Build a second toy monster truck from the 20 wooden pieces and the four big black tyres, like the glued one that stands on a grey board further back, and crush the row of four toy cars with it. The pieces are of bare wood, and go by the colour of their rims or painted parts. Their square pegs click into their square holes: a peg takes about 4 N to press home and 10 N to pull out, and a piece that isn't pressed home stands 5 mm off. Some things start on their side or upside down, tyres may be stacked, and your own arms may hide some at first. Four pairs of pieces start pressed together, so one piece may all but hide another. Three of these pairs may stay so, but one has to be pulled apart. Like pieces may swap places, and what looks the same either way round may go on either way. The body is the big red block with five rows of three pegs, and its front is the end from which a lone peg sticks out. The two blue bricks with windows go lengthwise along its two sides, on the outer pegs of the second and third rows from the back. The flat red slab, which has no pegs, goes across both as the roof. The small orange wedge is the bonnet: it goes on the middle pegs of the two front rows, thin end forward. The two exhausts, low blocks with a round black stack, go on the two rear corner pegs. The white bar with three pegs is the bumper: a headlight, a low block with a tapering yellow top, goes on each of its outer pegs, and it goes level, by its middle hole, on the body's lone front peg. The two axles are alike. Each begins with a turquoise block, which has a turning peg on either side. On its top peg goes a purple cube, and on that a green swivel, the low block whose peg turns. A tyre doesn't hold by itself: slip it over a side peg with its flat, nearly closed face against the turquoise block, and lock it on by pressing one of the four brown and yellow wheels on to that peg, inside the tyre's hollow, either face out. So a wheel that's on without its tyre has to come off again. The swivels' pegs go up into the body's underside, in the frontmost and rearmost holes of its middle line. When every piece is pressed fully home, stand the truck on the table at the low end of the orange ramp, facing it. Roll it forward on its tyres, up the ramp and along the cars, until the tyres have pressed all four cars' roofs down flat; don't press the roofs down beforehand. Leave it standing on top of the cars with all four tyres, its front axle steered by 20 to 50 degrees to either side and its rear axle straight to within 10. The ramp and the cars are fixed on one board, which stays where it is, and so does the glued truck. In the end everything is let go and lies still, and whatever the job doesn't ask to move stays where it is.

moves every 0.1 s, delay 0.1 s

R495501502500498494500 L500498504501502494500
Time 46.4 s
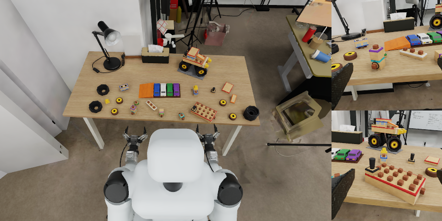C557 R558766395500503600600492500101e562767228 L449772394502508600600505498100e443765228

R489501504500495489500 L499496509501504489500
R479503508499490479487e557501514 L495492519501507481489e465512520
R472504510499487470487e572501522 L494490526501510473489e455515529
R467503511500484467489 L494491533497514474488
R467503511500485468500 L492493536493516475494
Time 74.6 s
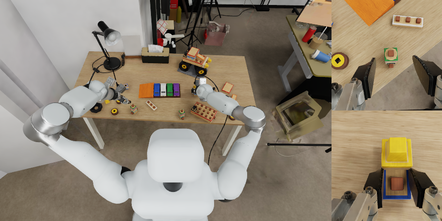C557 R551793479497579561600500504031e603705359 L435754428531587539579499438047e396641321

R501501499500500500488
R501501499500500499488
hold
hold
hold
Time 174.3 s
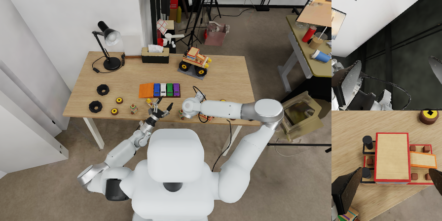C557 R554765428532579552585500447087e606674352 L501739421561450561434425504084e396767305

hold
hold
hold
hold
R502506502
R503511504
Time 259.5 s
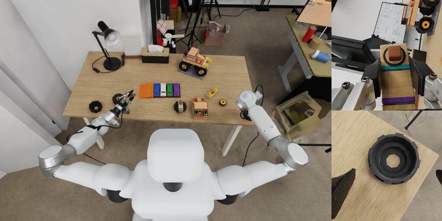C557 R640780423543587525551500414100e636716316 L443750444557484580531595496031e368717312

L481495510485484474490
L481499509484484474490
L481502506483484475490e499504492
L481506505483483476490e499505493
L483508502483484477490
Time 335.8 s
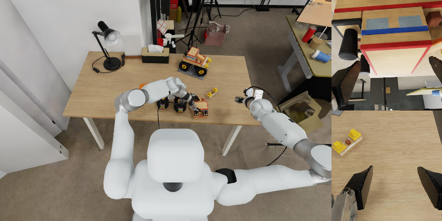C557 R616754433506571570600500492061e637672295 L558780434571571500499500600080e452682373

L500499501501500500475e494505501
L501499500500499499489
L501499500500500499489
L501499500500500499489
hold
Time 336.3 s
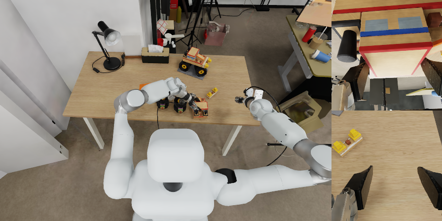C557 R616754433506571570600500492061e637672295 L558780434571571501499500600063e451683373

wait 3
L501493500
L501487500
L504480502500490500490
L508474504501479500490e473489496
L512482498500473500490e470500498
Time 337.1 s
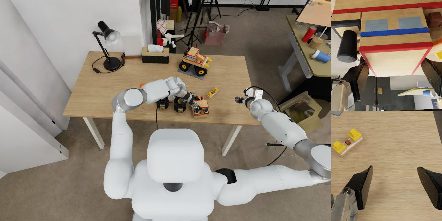C557 R616754433506571570600500492061e637672295 L557776437569571510487499599063e449681373

L519490492499469498490
L518499488499473499490
L515500488499478500490
L511507494500485500490e504525505
L510515496500491499490e503533506
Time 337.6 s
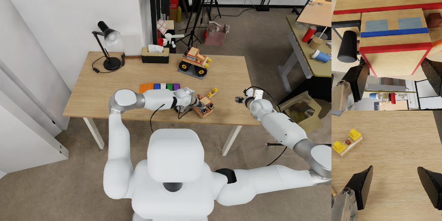C557 R616754433506571570600500492061e637672295 L562774437556571543440499580063e443684373

L506519496499495499490
L504514497
L503503500
L500500502e497508501
L500499503e497507500
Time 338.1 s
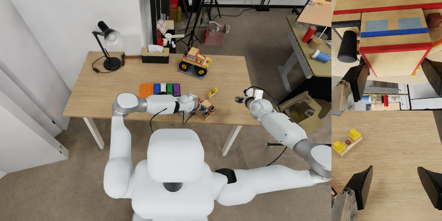C557 R616754433506571570600500492061e637672295 L564780435553571546436499576063e444692375

L500499502
L500499502
hold
hold
hold
hold
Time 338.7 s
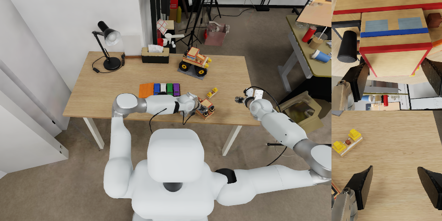C557 R616754433506571570600500492061e637672295 L564780436553571546435499576063e444694375

hold
L500500500500500500518
L500500500500500500518
L500500499499500500514
hold
hold
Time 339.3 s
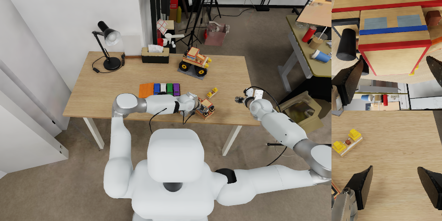C557 R616754433506571570600500492061e637672295 L564780436553571546435499576079e443694375

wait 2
L495493495
L490484491
L487476488502500498500
L487473485503501496500e469497495
L486470483505501493508e462503493
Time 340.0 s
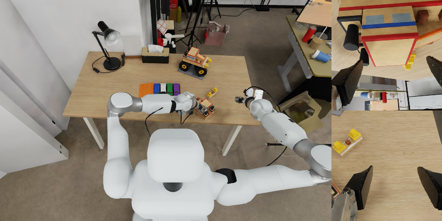C557 R616754433506571570600500492061e637672295 L559773434554570547435499576079e437691373

L487466483508500490508
L493482485504500494506
L499497489
L501499497
hold
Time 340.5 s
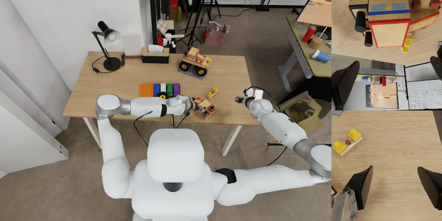C557 R616754433506571570600500492061e637672295 L555763429560561552435500576087e426691371

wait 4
L502504502
L503508503
L507519506
L509528508
L509533509
L508530510e512526504
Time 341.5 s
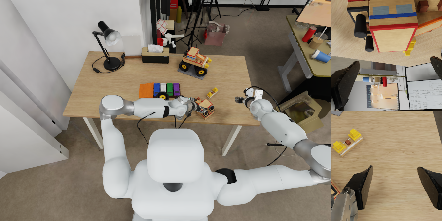C557 R616753433506571570600500492061e637672295 L559769431561560552435500576087e429695372

L509525512e512525503
L512520511
L511512510
L507509508
L503506505500500500463
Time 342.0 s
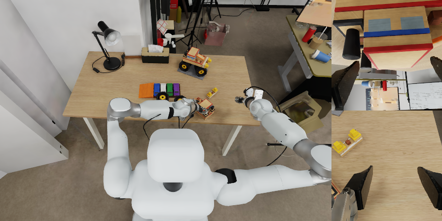C557 R616753433506571570600500492061e637672295 L564778435560561552435500576087e436703374

L501504502500500500463e500508500
L499503501500500500473e498507499
L500503500500500500489
L500503500500500500489
L500503500500500500489
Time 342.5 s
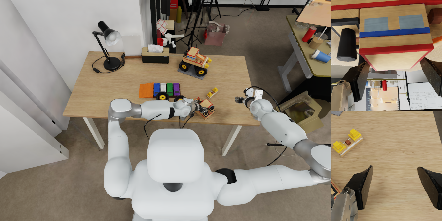C557 R616753433506571570600500492061e637672295 L564779436560560552435499576063e436704374

L499503500
L499502500
L499502500
L499502500
L499502500
L499502500
L499502500
L499502500
L499496499
L499489499
L501475487490501496490
L504461476482503492490
L508457465475505487490e478496495
L508459460471505485490e479501495
L506463461469504484490
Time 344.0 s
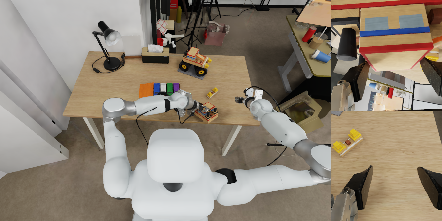C557 R616753433506571570600500492061e637672295 L565769423569566528441531574063e429702373

L505464464469503484490
L504463468469501484490
L503463470469501484490e489500497
L501462473469500483490e489500496
L498465477469498485490
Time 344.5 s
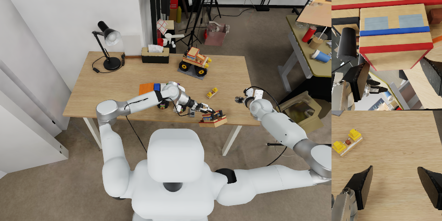C557 R616753433506571570600500492061e637672295 L567752402587547488461582541063e422706370

L497466481468497485490
L497465482468496484490
L495465487468494484490
L494466488469493484490
L493470492469491485490
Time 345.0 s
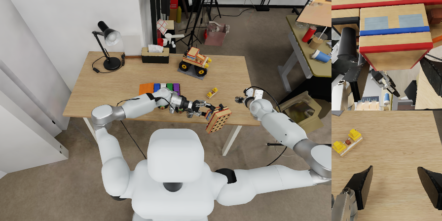C557 R616753433506571570600500492061e637672295 L565735394597510479486598483063e415713366

L491473495468490486490
L489477500469489487490e478530480
L488480503469488488490e479533478
L486481507469486488490
L485481508470484488490
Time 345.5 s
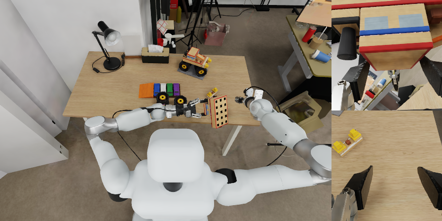C557 R616753433506571570600500492061e637672295 L560726398598482506517571432063e404726357

L482490507471483491490
L480496505472483493490
L478502506473481494490e487521478
L477506506473481495490e493524480
L476512503473481497490
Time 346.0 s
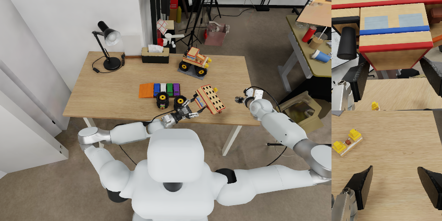C557 R616753433506571570600500492061e637672295 L549729407585488551553524418063e396735348

L474512504475481499490
L475513499478482500490
L476513497481483501490
L478515494482484503490
L478515493483485503490e520522501
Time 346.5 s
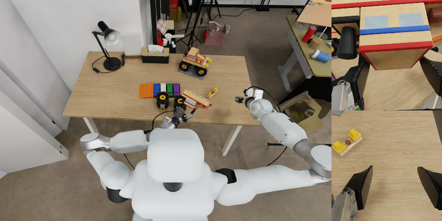C557 R616753433506571570600500492061e637672295 L533744410560521577580493440063e398743344

L479514492485486503490e521523500
L478516492485487504490
L479515491487488504490
L480513492489488504490
L480516490488489505490
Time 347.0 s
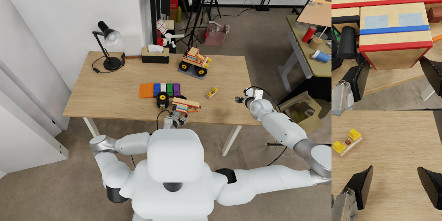C557 R616753433506571570600500492061e637672295 L520758405535550579593488466063e408747347

L480517491488489506490
L477516494490488508490e502336569
L466518499490487512490e512357549
L459523501489485513490e518397526
L467519504491487510490
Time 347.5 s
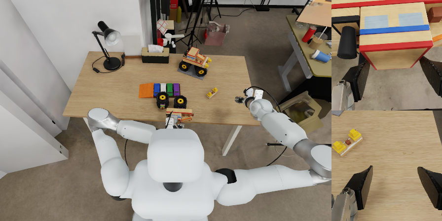C557 R616753433506571570600500492061e637672295 L510772397513574566599492489063e412711365

L483522505494492505490
L490525510496495503490e510488504
L497524510498498501490e511485504
L498517513
L499507509
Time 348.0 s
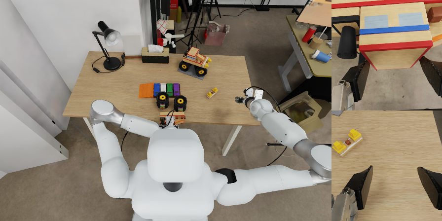C557 R616753433506571570600500492061e637672295 L502785398500581559600499500063e417699368

L500501504e504495501
L501499502e504494501
L501499502
L501499502
L500499502
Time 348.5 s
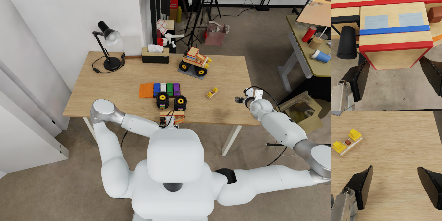C557 R616753433506571570600500492061e637672295 L502787400500580559600500500063e418698369

hold
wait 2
R489501500499494499496
R479503500498488498500
R461505499496479496490
R446507499495471495492
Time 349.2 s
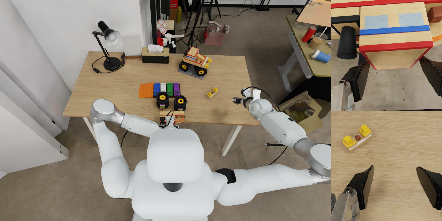C557 R609754433497572569600498506057e636670297 L502787400500580560600499500063e418697369

R440508499495468495492
R441510499494468495500
R446509500495471495491e476477540
R451508501496474495492
R448509500495472495492
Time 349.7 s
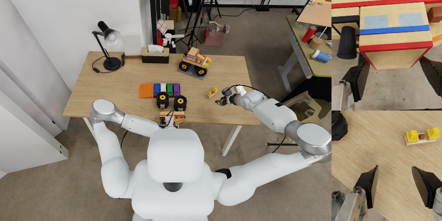C557 R578758431469579552581494558045e627660313 L502787400500580560600499500063e418697369

R442509500495469494500
R447508501496472495491
R453507501496475496492e473504541
R457507502496477496493e474508539
R455506503497477496500
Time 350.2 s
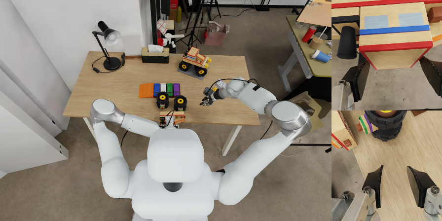C557 R551763430456586525541495591033e611656335 L502786400500580560600499500063e418697369

R459505503497479496500
R464505503497481497500
R466505503498481497494e471513529
R466505502498482497494e471516528
R478502503499490499495
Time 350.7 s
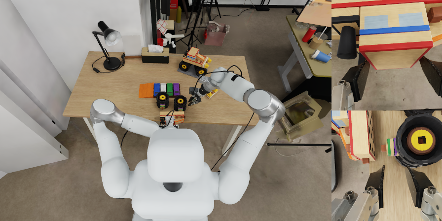C557 R531765429456590502504499600028e596659351 L502786400500580560600499500063e418697369

R493501504
R502500502
hold
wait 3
L500500502500500501507
L499499505
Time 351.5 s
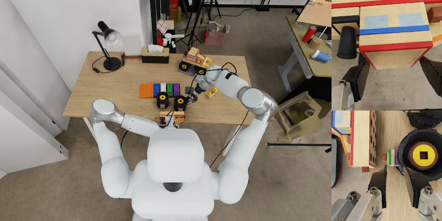C557 R527766430456590500499500600025e592661354 L502786400500580560600500500063e418697369

L498499506e508479502
L498500506e510474502
L498499505
L498501502
L499502499
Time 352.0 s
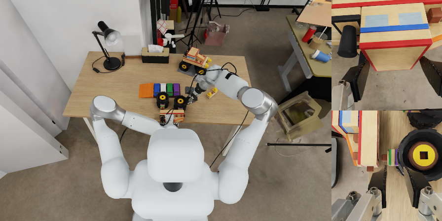C557 R527766430456590500499500600025e592661354 L502786403500580560600500500063e420690369

L499502499
L499502499
L499502499
L499502499
L499502499
L499502499
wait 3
L499501501
L499502502
L499502503e509486501
L499502504e510483501
L498498505
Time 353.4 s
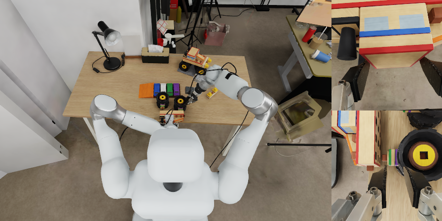C557 R527766430456590500499500600025e592661354 L501787403500581559600500500063e421688369

L499498503
L501498502
L501498502
L501498501
L501498501
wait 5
L501499496
L501498492
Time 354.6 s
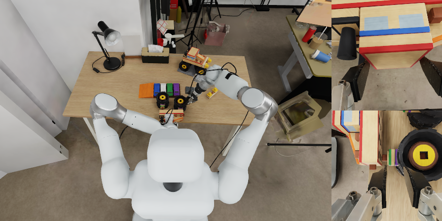C557 R527766430456590500499500600025e592661354 L501787404499580560600500501063e422685369

L502498488e510490501
L503498488e511489501
L501499493
L499501496
L499501501
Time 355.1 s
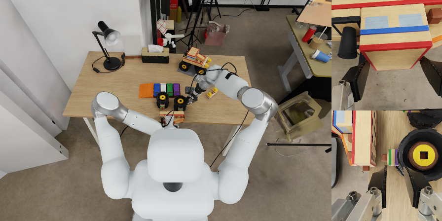C557 R527766430456590500499500600025e592661354 L502786400500580560600500500063e424683369

L500501504
L500501506
L499501507
L498501505
L499501502e503497501
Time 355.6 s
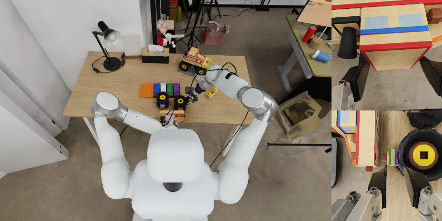C557 R527766430456590500499500600025e592661354 L502786402500580560600500500063e424682369

Le504497501
hold
hold
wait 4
L498501503
L498501505
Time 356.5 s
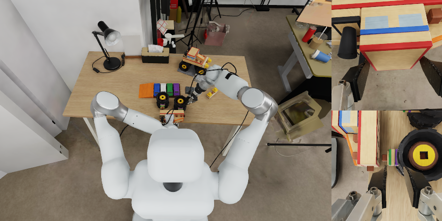C557 R527766430456590500499500600025e592661354 L502786403500580560600500500063e424681369

L498501504
L498500502
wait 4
L499500501
L499500503
L499500505
